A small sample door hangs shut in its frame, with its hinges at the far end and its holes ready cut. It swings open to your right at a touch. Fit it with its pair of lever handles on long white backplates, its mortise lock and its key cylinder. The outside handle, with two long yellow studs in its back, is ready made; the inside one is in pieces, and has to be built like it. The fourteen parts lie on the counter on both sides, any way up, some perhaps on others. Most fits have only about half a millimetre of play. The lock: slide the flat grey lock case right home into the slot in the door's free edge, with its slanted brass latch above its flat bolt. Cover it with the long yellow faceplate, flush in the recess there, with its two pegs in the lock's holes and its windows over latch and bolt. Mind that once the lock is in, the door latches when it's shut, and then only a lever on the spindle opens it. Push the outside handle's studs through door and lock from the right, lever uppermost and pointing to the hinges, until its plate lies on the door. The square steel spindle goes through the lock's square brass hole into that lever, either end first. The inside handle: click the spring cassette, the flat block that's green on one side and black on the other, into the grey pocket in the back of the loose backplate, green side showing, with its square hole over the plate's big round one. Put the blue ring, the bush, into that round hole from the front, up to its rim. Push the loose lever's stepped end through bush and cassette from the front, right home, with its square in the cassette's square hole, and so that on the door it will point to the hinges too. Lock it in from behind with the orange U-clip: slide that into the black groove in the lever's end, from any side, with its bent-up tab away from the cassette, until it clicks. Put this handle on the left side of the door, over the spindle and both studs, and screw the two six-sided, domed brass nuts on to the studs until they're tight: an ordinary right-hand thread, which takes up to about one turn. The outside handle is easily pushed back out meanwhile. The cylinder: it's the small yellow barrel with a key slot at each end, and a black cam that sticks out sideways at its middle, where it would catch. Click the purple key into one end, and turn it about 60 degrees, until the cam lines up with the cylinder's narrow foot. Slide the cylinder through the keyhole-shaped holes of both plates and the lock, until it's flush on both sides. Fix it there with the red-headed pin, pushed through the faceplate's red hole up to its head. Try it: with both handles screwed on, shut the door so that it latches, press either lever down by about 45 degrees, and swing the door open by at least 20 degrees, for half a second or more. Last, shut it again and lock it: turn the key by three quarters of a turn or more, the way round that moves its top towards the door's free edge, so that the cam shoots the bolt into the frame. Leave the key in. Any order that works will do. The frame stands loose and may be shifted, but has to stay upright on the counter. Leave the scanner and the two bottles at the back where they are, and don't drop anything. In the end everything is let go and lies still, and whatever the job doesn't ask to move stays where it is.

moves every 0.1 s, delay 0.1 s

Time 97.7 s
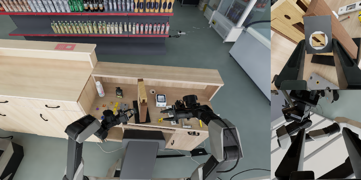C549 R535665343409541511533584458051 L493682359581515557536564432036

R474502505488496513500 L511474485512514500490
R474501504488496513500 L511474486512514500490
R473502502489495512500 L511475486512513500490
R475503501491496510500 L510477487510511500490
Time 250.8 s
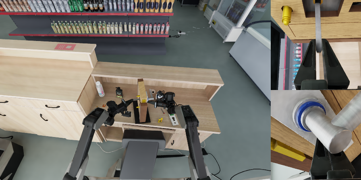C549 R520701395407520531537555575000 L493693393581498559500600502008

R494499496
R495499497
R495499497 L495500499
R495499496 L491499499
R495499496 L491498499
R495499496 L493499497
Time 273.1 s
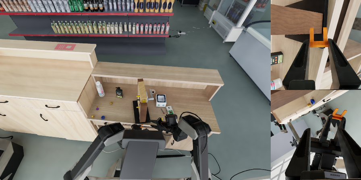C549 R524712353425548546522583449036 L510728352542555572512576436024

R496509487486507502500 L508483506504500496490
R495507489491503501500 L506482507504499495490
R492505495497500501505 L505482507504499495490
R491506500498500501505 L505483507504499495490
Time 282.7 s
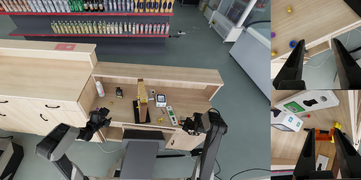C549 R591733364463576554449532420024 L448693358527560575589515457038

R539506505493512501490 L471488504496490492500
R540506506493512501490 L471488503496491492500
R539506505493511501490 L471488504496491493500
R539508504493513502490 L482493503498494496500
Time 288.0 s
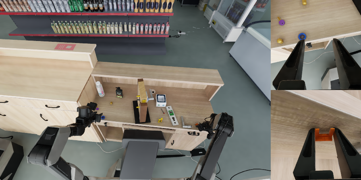C549 R630751366482588545408501461025 L433693364516563576598501479038

L498529508497493500500
R500500499500500500517 L498527509497493500505
R500500500500500500517 L496529512498490500505
R500500499499500500510 L495537514497489500500
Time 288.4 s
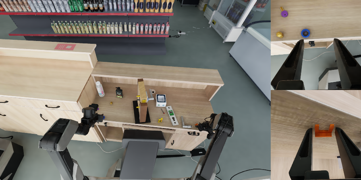C549 R630751366482588545408501461040 L431704368505565576600501492043

L498525508498494500500
R501494498 L497524509498494500500
R502488497 L495526515500490500500
R504482498 L495535516498489500500
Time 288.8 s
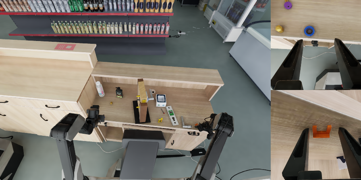C549 R629750364480589542408498460041 L429715372496567574600501506043

R506483502 L499523510498494500500
R507479502503500499500 L498521511499494500500
R507476500503500499500 L495525515500490500500
R508473501503501499500 L495533514498490500500
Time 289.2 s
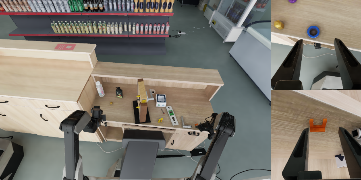C549 R630745363480589542408498460041 L427726377486569571598501518043

R507478502503501499500 L498524509498494500500
R506485503503500499500 L499517509499495500506
R505491503503500499500 L498515509500494500506
R504493503 L498517508499495500500
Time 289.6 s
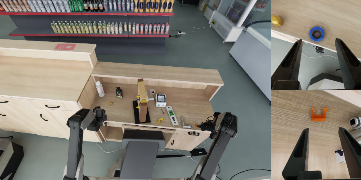C549 R630742362480589542408498461041 L426732380481569569597501526048

R504493503 L499515506499496500500
R504493504 L499511506500497500500
R504493504 L500509505500498500500
R503495503 L500508504500498500500
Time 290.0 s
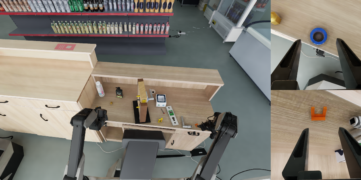C549 R630741363481588543408499461041 L425737382477570567595501531048

R503497502 L499507504500498500500
R501499501 L499507504499498500500
L499507504499497500500
L500504503
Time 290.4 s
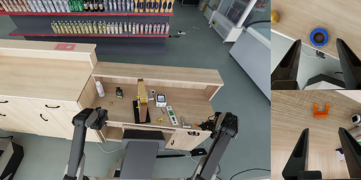C549 R631740363481588544408500461041 L424739383475571566594501534048

L501502502
L501501502
hold
hold
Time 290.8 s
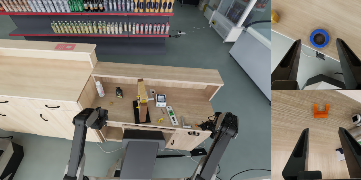C549 R631740363481588544408500461041 L424740383475571566594501535048

hold
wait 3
L498506503501499501500
L496512506501498501500
L497511505
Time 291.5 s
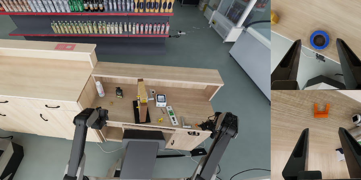C549 R631740363481588544408500461041 L424742384474571566594502535048

L497509505
L498507505501499500500
L498509504
L498507503501498500500
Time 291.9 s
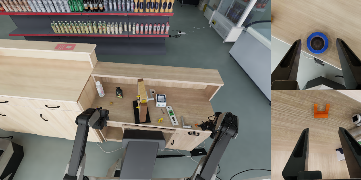C549 R631740363481588544408500461041 L424746386473570566593502536048

L498506503
L499506503500500500500
L499507502
L499506502
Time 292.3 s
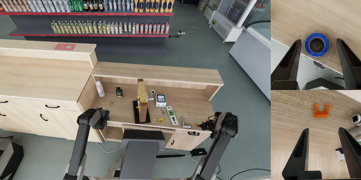C549 R631740363481588544408500461041 L424748386472570566593502537048

L498504501
L498501501
L498499501501500499480
L499499501501500499480
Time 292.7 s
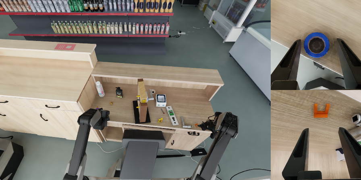C549 R631740363481588544408500461041 L424749387473570566593502537040

L498500500500500500490
hold
hold
hold
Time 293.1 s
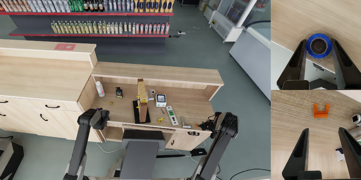C549 R631740363481588544408500461041 L424749387473570566593501537032

L500500500500500500468
L500500500500500500468
L500500500500500500469
hold
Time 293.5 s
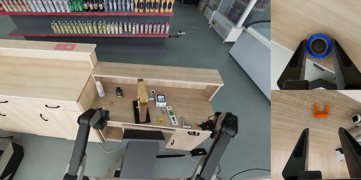C549 R631740363481588544408500461041 L424749387473570566593501537032

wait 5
R481488497501495504500 L501485499
R461476493501490509500 L502471498
R452469491501487511500 L516462497501501494490
R452467493502487511500 L529463493501502487490
R459472493502490509500 L534473490500502486490
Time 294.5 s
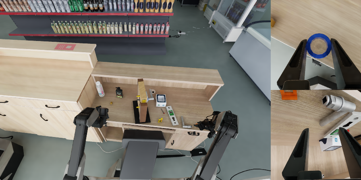C549 R613729360460582542417487446041 L429736385481573566592491537032

R465476493502491507500 L532481490500502488490
R468479493501492507500 L529487490499502489490
R468479494501492507500 L528487490499502489490
R467479494501491507500 L529485491500502489490
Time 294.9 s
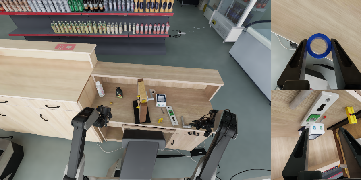C549 R600721358447576538425480437041 L440730381495576565590476536032

R468480493501491507500 L529485491500501489490
R468480493501491507505 L529486490500501488490
R467479493501492507505 L529486490500502488490
R468480493501492507500 L528486490500502489490
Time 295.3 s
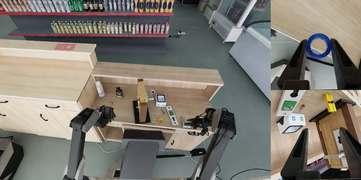C549 R588713356436569533435474428045 L451725378508576565585461535032

R468479493502491507500 L529486491500502489490
R467479494502491508500 L529485491500502488490
R468480495501491507500 L528485491500502488490
R468480494501491507500 L528485490500501489490
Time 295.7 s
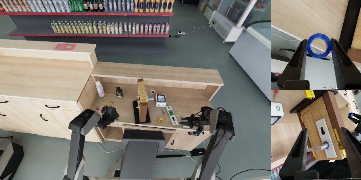C549 R577706354426562528445469422045 L461720375520574564579449534032

R467479494502491507500 L529486490500501488490
R468479493502491507500 L530486489500502488490
R468479494502491507500 L528486490500502489490
R468479494502492507500 L529485490500502488490
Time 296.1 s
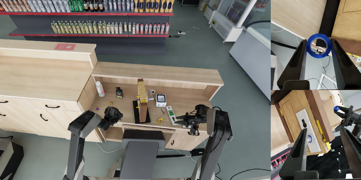C549 R564697352417552519459466415045 L473714370534570563568435534032

R468480493501492507500 L529485490500502488490
R467479492501491507500 L529485490500502488490
R467479493501491507500 L529485490501502488490
R468479493501491507500 L528486490501502489490
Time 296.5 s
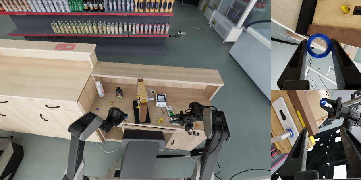C549 R551689350410542511473464411045 L483708367547563562557425533032

R467481493502492507500 L529487488500502488490
R465483493501492507500 L531486488499502487490
R469486492502492506500 L528488489499502489490
R471495494501495503500 L529486490500502488490
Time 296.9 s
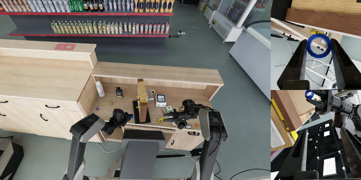C549 R539683349406534503484464408045 L494703363558555561543416534032

R472502497 L532483490501502486490
R476503495501498501500 L529486490501502489490
R487502495 L529487489500502489490
R496502497 L532485489500501486490
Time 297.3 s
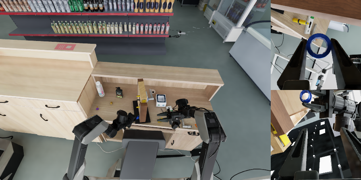C549 R532684348405532502486465407045 L503698359566546560531411534032

L527486491500501489490
L527487490500502489490
L528485491501501488490
L527487490501501489490
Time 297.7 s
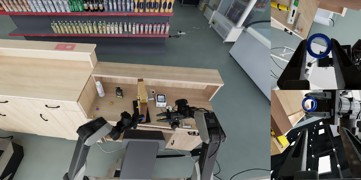C549 R532684348405532502486465407045 L514692356573534559515407534032

L517493493500501494490
L513494495500501495490
L514492496500501494490
L515493495500501494490
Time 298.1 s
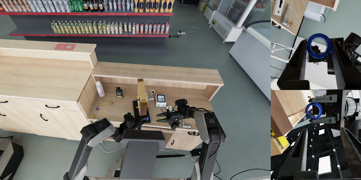C549 R532684348405533502486465407045 L519689354576527558508406534032

L512494495500501495490
L510495496500500496490
L509495497500500496490
L509495496500501496490
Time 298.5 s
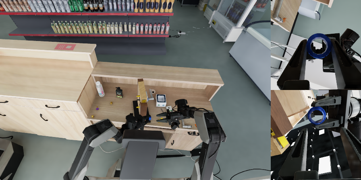C549 R532684348405533502486465407045 L523688352578523558502406534032

L508495496500500497490
L509495497500500497490
L507496497
L503499498
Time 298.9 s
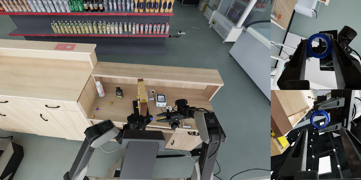C549 R532684348405533502486465407045 L525686351579521558499406534032

L502499499
hold
hold
hold
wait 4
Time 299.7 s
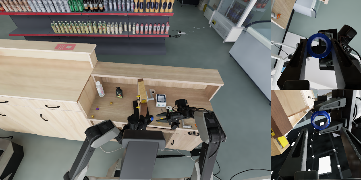C549 R532684348405533502486465407045 L526686351579520558499406535032

R496501501
R493502501499500502500
R492503500
R496503499
R496503500
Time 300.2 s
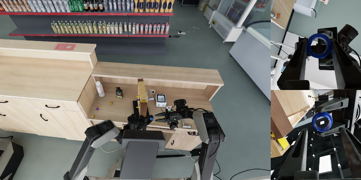C549 R530685349405531502486464408045 L526686351579520558499406535032

R494503501500500502500
R492504501
R495503500
R498501499
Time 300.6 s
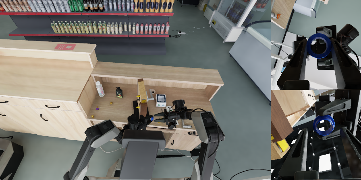C549 R528685349405530502486464408045 L526686351579520558499406535032

hold
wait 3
R497501500
R494502500
R493502499501501500500
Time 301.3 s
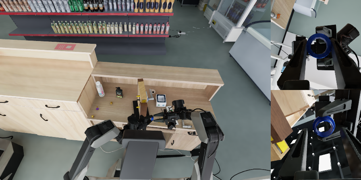C549 R526686349404529503486464408045 L526686351579520558499406535032

R494503499
R494503498
R493502499500501500500
R495502499
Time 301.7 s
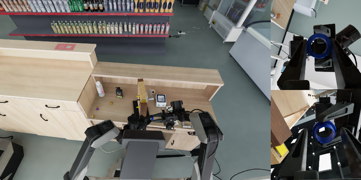C549 R524687349405529504485464408045 L526686351579520558499406535032

R498501499
hold
R500500501500500499484
R500499501500500499484
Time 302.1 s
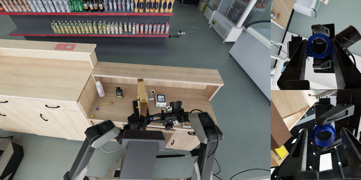C549 R524687349405530504485463408036 L526686351579520558499406535032

R500499501501500500491
hold
hold
hold
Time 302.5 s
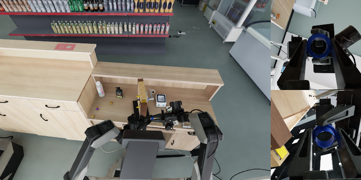C549 R523687349405530504485464408032 L526686351579520558499406534032

R500500500500500500469
hold
hold
hold
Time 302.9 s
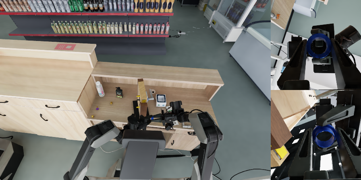C549 R523687349405530504485464408033 L526686351579520558499406534032

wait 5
R500500500500500500514
R500500500500500500509
R500500500500500500507
hold
hold
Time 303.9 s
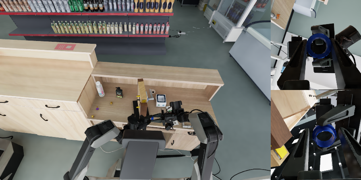C549 R523687349405530504485464408041 L526686351579520558499406534032

hold
R500498500
R499497501
R499497501
R499496502
R499497501500500500489
R500498501500500500489
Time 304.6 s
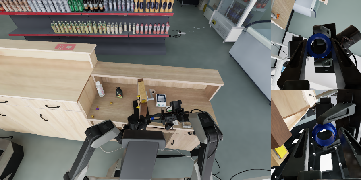C549 R523686350405530504485464408036 L526686351579520558499406534032

R500499500500500500494
hold
hold
hold
R500499500500500500468
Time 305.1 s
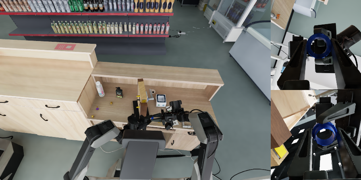C549 R523686350405530504485464408033 L526686351579520558499406534032

R500499500500500500468
R500499500500500500469
R500499500501500500469
R500499500501500500469
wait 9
L500500500500500500516
L500500500500500500516
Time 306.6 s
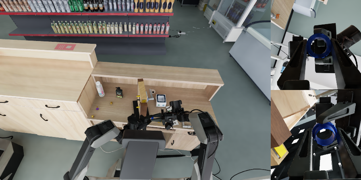C549 R523686350405530504485464408032 L526686351579520558498406534033

L500500500500500500513
hold
hold
hold
